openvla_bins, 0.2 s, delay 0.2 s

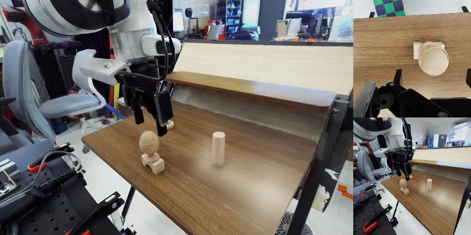R -63 28 457, 9 89 44, -68 -27 68, 88. Camera 334, -7 -90 -43

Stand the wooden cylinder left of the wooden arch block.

151 127 128 128 127 128 254
